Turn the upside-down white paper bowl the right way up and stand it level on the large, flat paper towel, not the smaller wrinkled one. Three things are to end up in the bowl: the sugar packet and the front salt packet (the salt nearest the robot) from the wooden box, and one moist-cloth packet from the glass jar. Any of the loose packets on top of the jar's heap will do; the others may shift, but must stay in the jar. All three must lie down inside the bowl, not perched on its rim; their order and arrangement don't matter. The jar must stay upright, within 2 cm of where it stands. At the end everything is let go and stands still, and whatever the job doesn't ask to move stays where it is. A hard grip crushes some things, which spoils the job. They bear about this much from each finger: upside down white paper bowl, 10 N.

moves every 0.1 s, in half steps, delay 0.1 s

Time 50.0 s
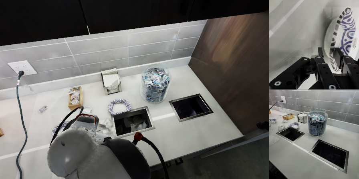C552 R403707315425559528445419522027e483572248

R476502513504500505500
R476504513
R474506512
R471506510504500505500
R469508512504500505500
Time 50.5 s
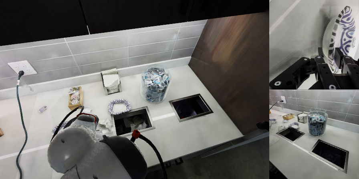C552 R400708317424558529446419521027e482573250

R473506510
R479504508
R484500507
R487498506
R488496504
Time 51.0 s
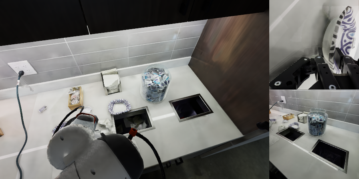C552 R398709317424557529447418521027e480574251

R488496504
R491498504
R493500503
hold
hold
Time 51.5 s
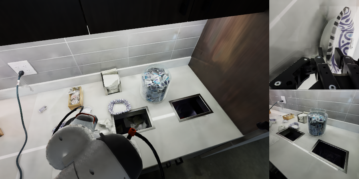C552 R397709318423556530448417520027e480575251

hold
hold
hold
hold
R503502499499500502489
R504506498500500504489
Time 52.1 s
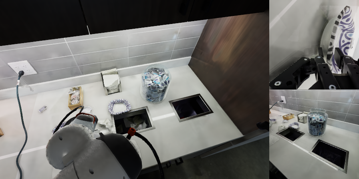C552 R397709318423556530448417520024e479575252

R498508499501500505492
R495510501502500508500
R492510502503500507500
R492508502503500507500
R495506501
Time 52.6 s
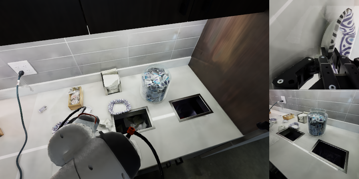C552 R395710318420552531451415519016e479576253

R496502502
hold
hold
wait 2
R500498500499500502500
R497494501500500504500
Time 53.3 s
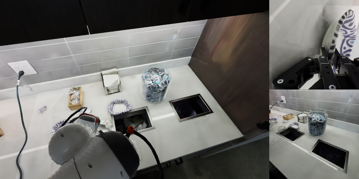C552 R395710319420551531452414518016e478577254

R496488502502500508500
R496482502503500511500
R502472501505500515500
R507464497507500520500
R519452492507500523500
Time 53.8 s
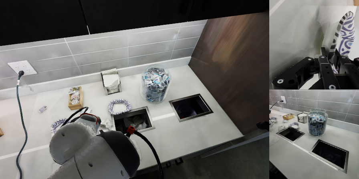C552 R392707320416544532459410516016e479576254

R530440485509500524500
R529450482507500516500
R526462480504500509500
R519472481
R511476481
